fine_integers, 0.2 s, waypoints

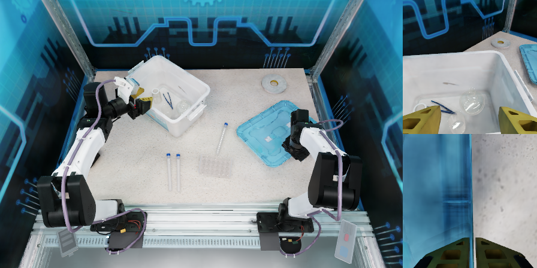R 263 -380 52, 13 -27 -95, -81 -58 5, 2. L 384 202 270, 67 -69 -27, -72 -70 -1, 46. Camera -169 0 953, 50 0 -87, 0 -100 0
26278,-38040,5175,26191,-13384,3631,177,38443,20163,26958,20111,-8562,15368,4582

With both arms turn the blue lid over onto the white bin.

27383,-36945,9367,27609,-13100,3899,0,38475,16843,28918,18680,-11308,16084,4562
